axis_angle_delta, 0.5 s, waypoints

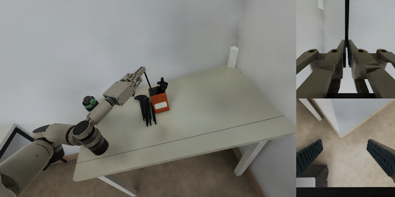R 450 -433 -202, 41 -2 -91, -1 -100 2, 76. L 663 355 301, 100 -7 -5, 6 99 -15, 3. Base. Head 32 50. Camera 297 22 624, 51 49 -70, 47 -84 -25

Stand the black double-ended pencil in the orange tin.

right position: 0.0 0.0 0.0
left position: 2.1 0.2 0.0; rotation: 0.98 -0.17 -0.06 7.4; gripper: 0.0
base: 0.0 0.0 0.0
head: -0.1 0.0
